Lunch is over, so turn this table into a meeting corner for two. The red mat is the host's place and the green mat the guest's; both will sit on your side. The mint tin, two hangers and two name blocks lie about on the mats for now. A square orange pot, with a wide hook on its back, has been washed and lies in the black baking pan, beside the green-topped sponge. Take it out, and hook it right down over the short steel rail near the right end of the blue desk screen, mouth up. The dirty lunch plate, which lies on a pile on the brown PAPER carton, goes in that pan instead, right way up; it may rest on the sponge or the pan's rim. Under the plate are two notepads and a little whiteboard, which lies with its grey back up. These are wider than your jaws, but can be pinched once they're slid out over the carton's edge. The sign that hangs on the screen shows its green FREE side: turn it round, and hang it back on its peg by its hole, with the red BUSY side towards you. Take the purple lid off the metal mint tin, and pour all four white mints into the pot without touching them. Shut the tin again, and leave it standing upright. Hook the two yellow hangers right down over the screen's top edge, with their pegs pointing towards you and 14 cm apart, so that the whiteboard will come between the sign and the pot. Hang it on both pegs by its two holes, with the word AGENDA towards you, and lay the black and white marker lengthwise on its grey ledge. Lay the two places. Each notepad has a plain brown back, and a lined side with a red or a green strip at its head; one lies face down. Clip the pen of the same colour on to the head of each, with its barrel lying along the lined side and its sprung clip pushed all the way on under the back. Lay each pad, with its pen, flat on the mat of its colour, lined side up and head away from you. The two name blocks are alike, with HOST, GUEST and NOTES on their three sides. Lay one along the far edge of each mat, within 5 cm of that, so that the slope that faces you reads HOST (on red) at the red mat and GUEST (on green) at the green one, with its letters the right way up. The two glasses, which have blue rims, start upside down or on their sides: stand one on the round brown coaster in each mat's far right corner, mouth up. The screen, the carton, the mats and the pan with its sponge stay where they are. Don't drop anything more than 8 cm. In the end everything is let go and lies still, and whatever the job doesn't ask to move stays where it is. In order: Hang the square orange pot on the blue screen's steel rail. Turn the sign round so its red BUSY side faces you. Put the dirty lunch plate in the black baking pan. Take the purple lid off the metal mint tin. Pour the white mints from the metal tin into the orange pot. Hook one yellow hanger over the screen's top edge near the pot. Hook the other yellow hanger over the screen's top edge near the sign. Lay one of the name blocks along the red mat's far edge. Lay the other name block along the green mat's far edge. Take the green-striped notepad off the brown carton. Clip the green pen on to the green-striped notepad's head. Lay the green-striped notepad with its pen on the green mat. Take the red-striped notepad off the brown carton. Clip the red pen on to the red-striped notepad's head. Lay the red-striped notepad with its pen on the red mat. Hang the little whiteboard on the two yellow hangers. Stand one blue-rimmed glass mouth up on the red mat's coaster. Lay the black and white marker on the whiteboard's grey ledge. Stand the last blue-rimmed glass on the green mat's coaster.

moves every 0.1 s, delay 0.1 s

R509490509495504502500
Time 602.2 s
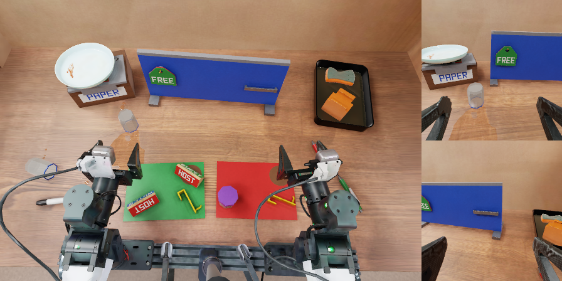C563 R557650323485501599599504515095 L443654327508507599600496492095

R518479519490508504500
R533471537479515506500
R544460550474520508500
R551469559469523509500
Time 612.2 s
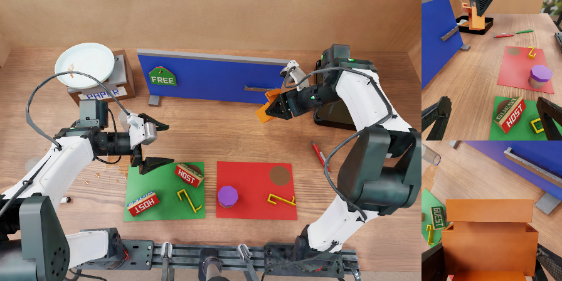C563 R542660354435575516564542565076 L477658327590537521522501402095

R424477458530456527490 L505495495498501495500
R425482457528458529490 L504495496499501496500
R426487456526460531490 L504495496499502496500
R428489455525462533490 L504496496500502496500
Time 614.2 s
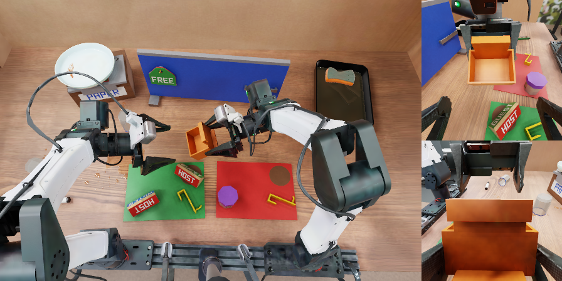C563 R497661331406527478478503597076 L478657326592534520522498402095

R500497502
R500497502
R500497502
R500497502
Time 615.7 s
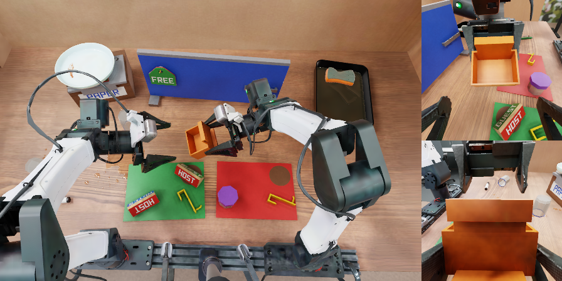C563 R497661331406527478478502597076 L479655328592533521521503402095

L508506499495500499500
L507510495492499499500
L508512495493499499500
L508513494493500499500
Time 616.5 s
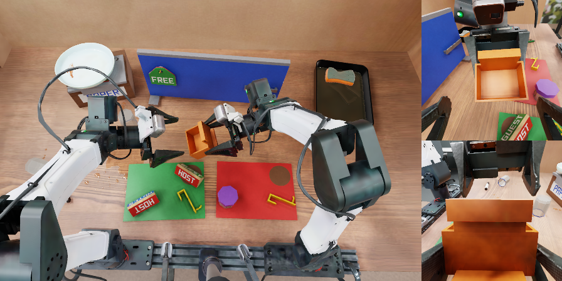C563 R497661331406527478478502597076 L484654331593531522521504402095

L503515492492499500500
L502514492493500500500
L502513492494500500500
L501513492495500501500
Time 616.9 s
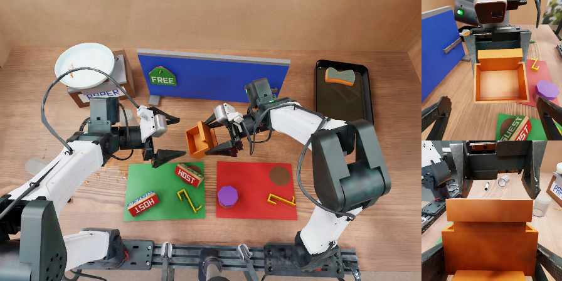C563 R497661331406527478478502597076 L484655331593531522522502403095

L501513492495501501500
L501510494496501501500
L501508495
L500506497
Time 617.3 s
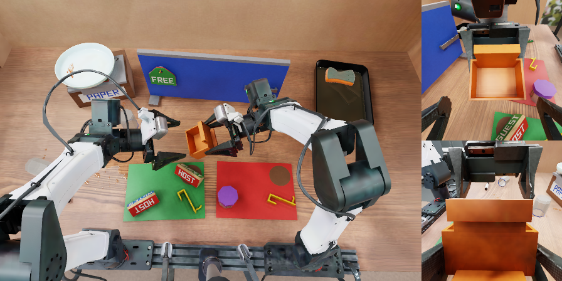C563 R497661331406527478478502597076 L484657330592532520522499402095

L500505498
L500503500
hold
hold
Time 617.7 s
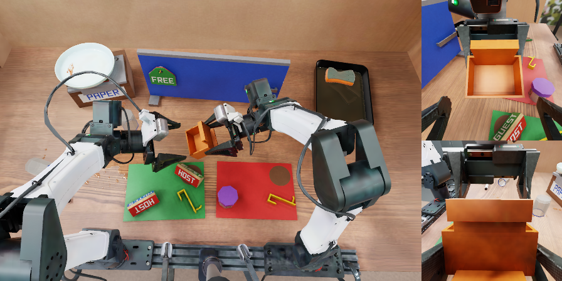C563 R497661331406527478478502597076 L484658329592533520522498402095

hold
L504502501
L507505502499500499500
L510506503
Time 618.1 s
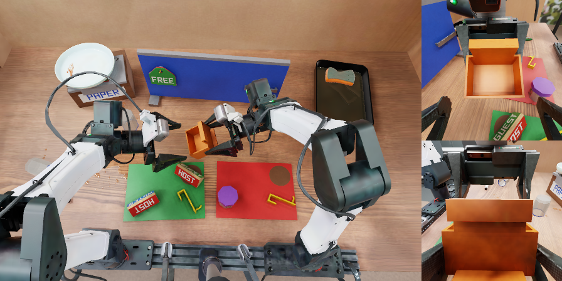C563 R497661331406527478478502597076 L485659329593533519520500402095

L510506503497498499500
L510504503496498500500
L510504504496498500500
L506503504497498500500
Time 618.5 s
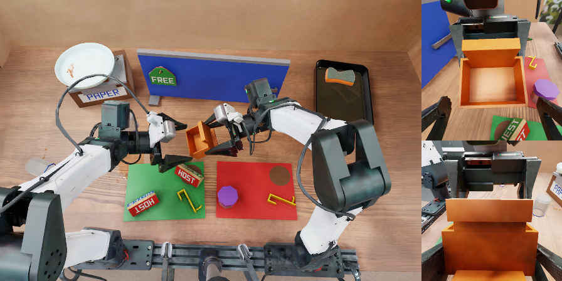C563 R497661331406527478478502597076 L489660330593533518520499402095

L505503504497498500500
L506503504498498500500
L506502503
L506501503
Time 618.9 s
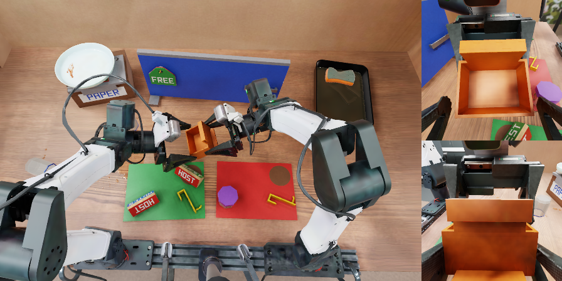C563 R497661331406527478478502597076 L491661330593533518520499402095

L507500504
L507499504499498499500
L504500503
L501500502
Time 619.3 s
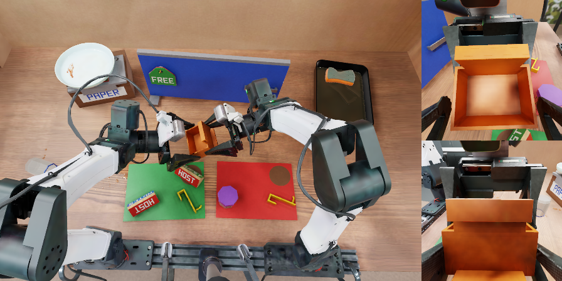C563 R497661331406527478478502597076 L493661330593533519520499402095

L500500502
L500499502
L500499502
L500499502
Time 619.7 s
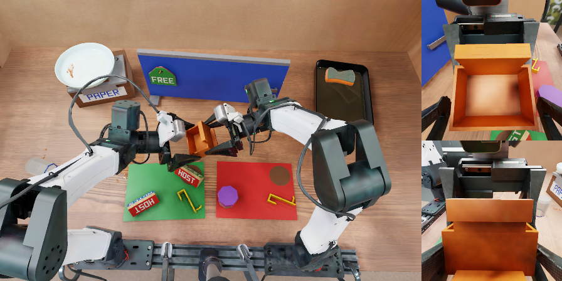C563 R497661331406527478478502597076 L493662331592533519521498402095

hold
hold
L500500501500500500460
L500500500500500500460
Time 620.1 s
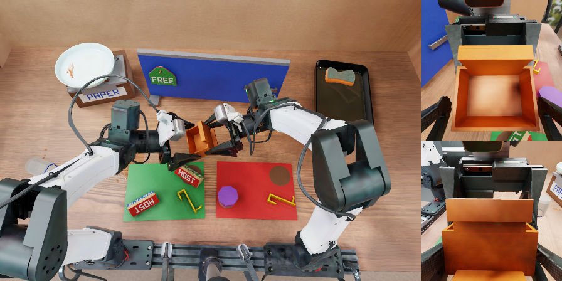C563 R497661331406527478478502597076 L494661331593533519521497402076

L500499501501500500460
L499500501501500500460
L499500501501500500460
hold
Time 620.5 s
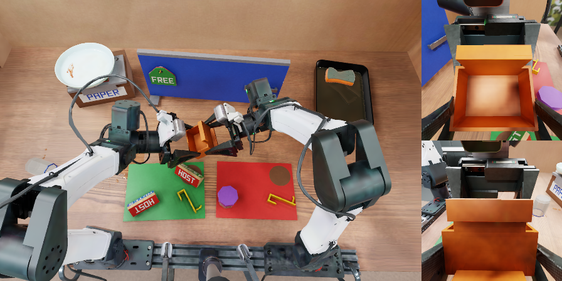C563 R497661331406527478478502597076 L494661331593533519521497402076

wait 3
R500500499500500500520
R500500499500500500520
R500500499500500500517
hold
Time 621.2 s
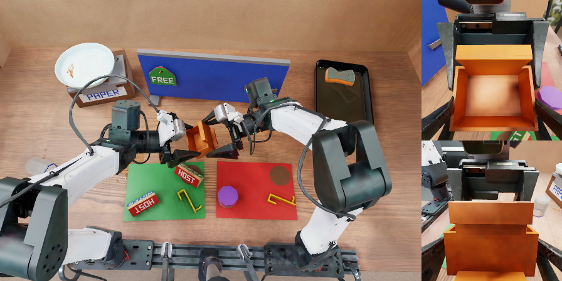C563 R497660331406527478478501598095 L494662331592533520522497402076

R500502500
R500502500
hold
R500502499
R505496507501502501500
R511489515502504501500
R513489514502503501500
R514489513503502501500
R521491509504500501500
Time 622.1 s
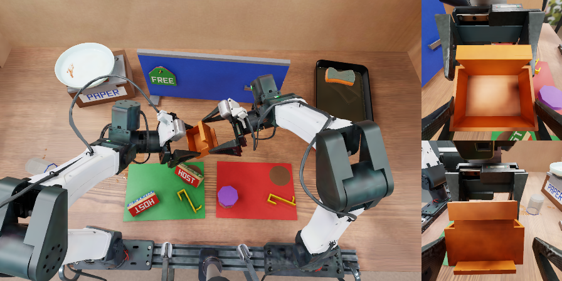C563 R500658334406528481481503598095 L494662331592533520522498402076

R528491510504499502500
R541495514508501500500 L509494508495496502490
R549501516512502498500 L516489516491492505490
R562507511515509493500 L527491525482483511490
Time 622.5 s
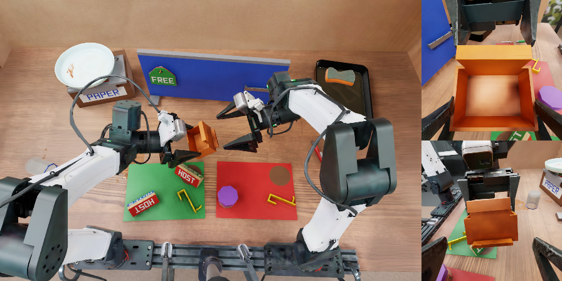C563 R513652334406529483485510598095 L496662331592535519522494403076

R570513507517514488500 L534493534476476515490
R576512500513518484500 L537501539473467518490
R577509498510520482500 L536506543473461520490
R577510499507521481500 L536507545478455521490
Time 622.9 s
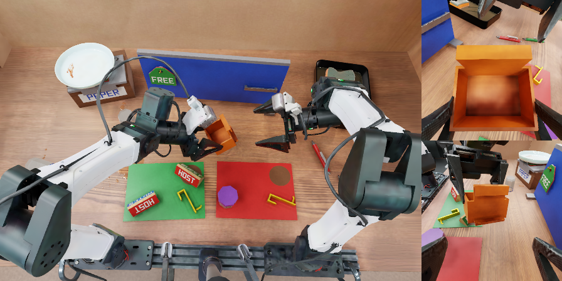C563 R538652338409541510508493599095 L510662336579558521542476412076

R577512498504522481500 L536505548483451521490
R579508501505522481500 L536504550490448520490
R581502505507522480500 L536503551496445519490
R581502506506523481500 L536501552506444516490
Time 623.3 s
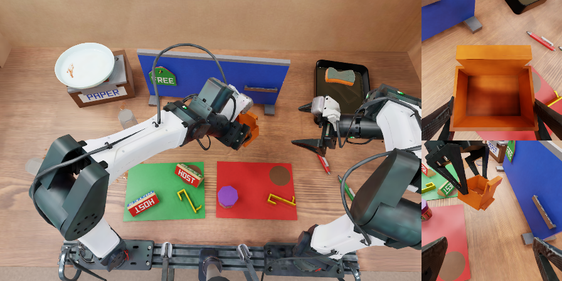C563 R564652338424554537533483593095 L527667344549580534577478440076

R581501506505524482500 L536499552514443514490
R565501503503519486500 L527498553518451509490
R549502502501514490500 L519496554521458504490
R523508500499506496500 L500504548516471503490
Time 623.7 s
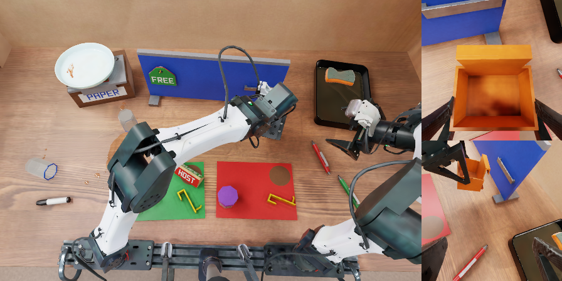C563 R586652339444561556549470582095 L543672356520581555597493475076

R505514498496502501500 L486512541510480505490
R499514498496500502500 L484508527506488505490
R499513498495500502500 L487499521506491503490
R499514497495500502500 L492491515506493501490
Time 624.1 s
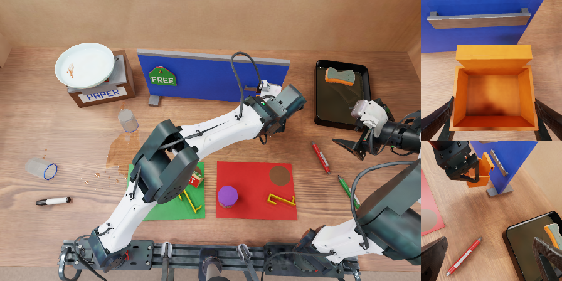C563 R588652339446561558550468581095 L541678363510579560599498487076

R499514497495500502500 L495489512506494501490
R500513497495501502500 L496489511506495500490
R500513497495501502500 L496489511506495500490
R500513497495501502500 L496492509504495501490
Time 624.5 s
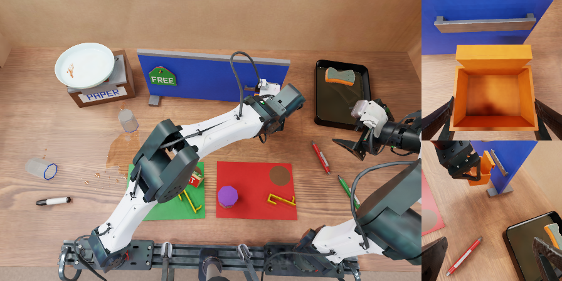C563 R588652339445561557550469581095 L540677364509578562599498489076

R500510498496501502500 L497494508503496500490
R500506499 L497498504
R500502500 L497504501
L498505499
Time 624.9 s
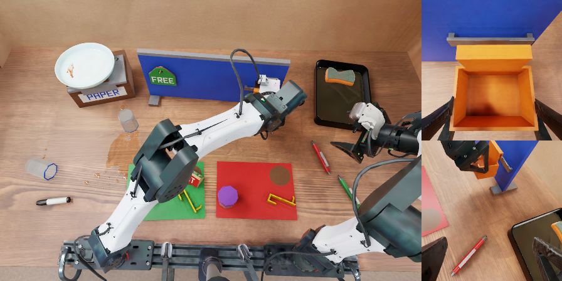C563 R588655338445562555551473582095 L540674366507575566600497492076

L499505498
L500503499
L500502499
L500502499
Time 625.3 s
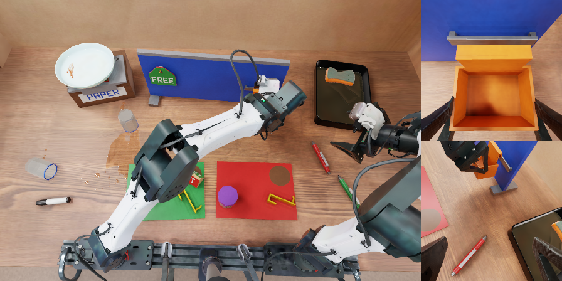C563 R588655338445562555551473581095 L540675366506576565600498492076

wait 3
L502499503501501499490
L503499507
L503500509502501498490
L504500511
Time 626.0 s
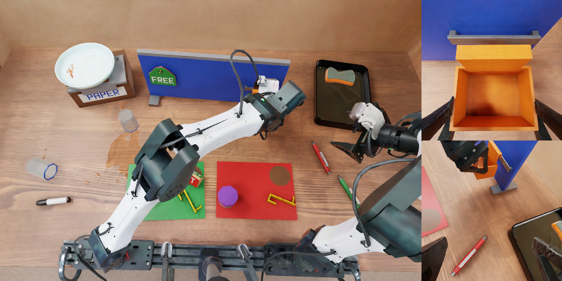C563 R588655338445562555551473581095 L540676368506575565600498493076

L503500510
L504501510
L505500510501503499490
L505499510501503498490
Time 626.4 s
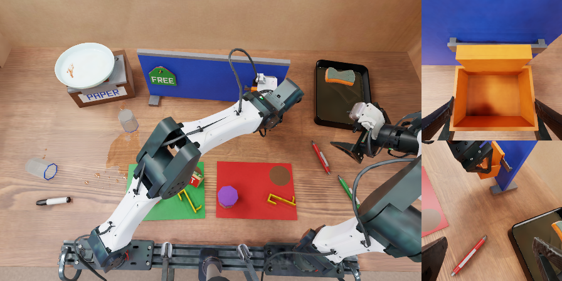C563 R588655338445562555551473581095 L539677371506575566600498494076

L505499509501503498490
L505499509501503498490
L505500508500503499490
L505501508500503499490
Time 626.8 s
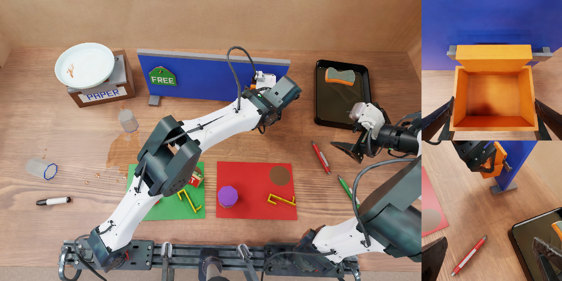C563 R588655338445562555551473581095 L539677373506574567600497494076

L505500505
L504500502
L505499501
L506498501
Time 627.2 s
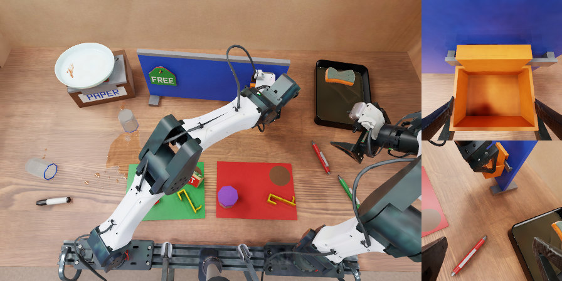C563 R588655338445562555551473581095 L539678375506575566600498493076

L506498501
L506498501
L504499500
L503499501
L502499501
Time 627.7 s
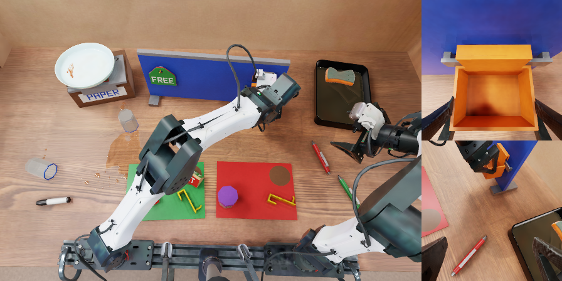C563 R588655338445562555551473581095 L540678374508575566600497491076

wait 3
L501501501
L500503500500500501490
L500506500
L500508500
L500510500499500502490
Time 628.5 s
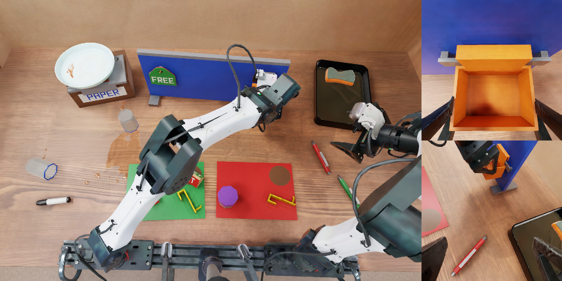C563 R588655338445562555551473581095 L540678375508575566600497491076

L499511499
L499509499
L498505499
L498502499
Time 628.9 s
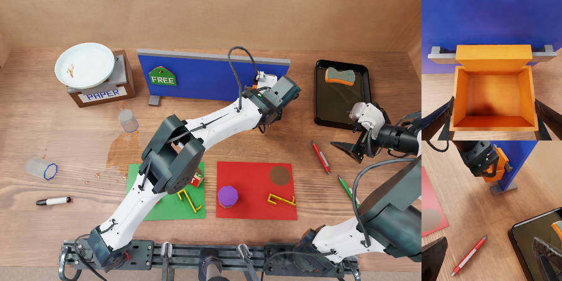C563 R588655338445562555551473581095 L541681375508575565600498491076

L498501499
L498501499
L498501499
L498501499
L498501499
L498501499
L498501499
L498501499
L498501499
L498501499
L498501499
L498501499
L498501499
L498501499
L499501499
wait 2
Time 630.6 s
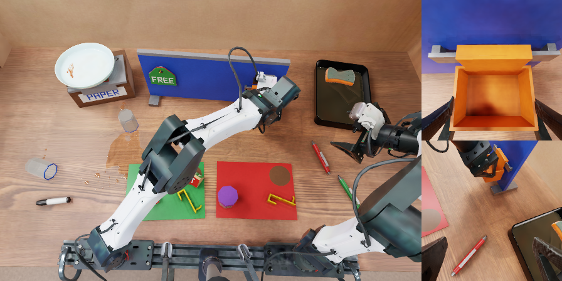C563 R588655338445562555551473581095 L540681375507575565600499491076

hold
L500500499499500500519
L500500499499500500519
L500500500500500500516
hold
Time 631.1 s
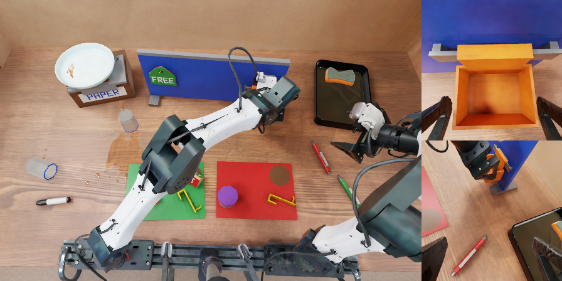C563 R588655338445562555551473581095 L540681374507576565600499491094

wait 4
L500497490500500501500
L500494480499500502500
L499489479
L503476482
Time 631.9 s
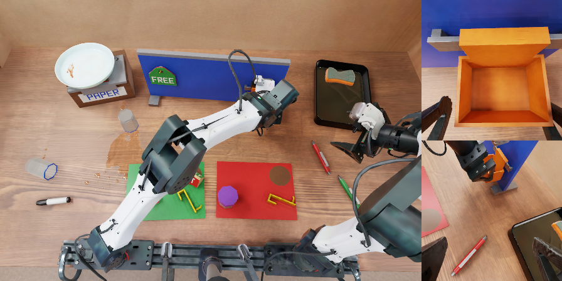C563 R588655338445562555551473581095 L538685371503578563600503492094

L503459481503500497500
L501450478503500497500
L501450477503500497500
L502454479503500497500
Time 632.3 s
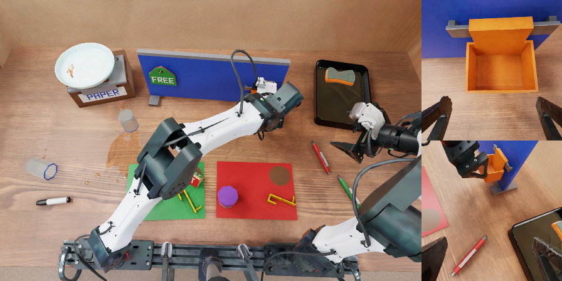C563 R588655338445562555551473581095 L538675365503577563600503492094

L501469485503500498500
L501480492
L483487501502500497500
L467489508503500495500
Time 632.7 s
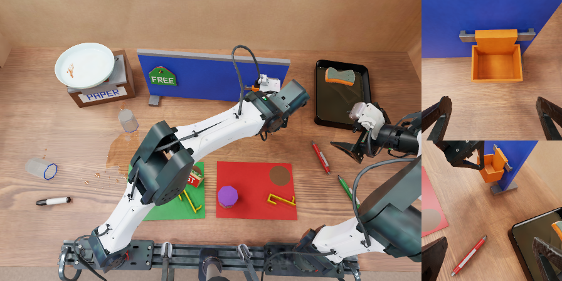C563 R588655338445562555551473581095 L537671362504576564600502492094

L447487510505501493500
L432484511507501493500
L426485507508503495500
L428489504509505497500
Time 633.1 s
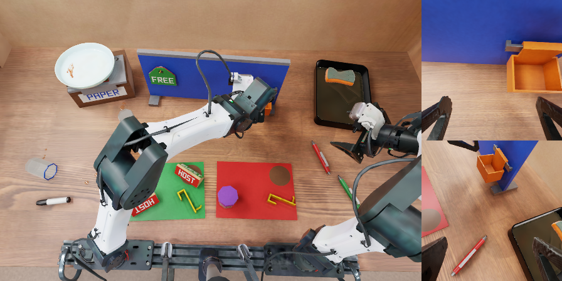C563 R588655338445562555551473581095 L516669369507570571600493497094

L430493502510506499500
L431496502511507501500
L432496503512507503500
L433496503512507505500
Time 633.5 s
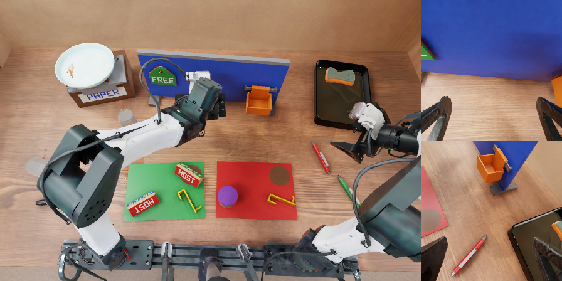C563 R588655338445562555551473581095 L490668373508558581599490498094

L435498503512507507500
L438500503513507508500
L453494507512507508500
L467488510511508508500
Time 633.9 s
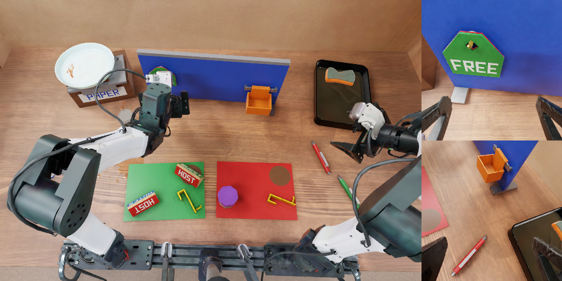C563 R588655338445562555551473581095 L464668377502544590600495500094

L489486508508509506500
L501493503503508504500
L508499499500508502500
L507499499500506501500
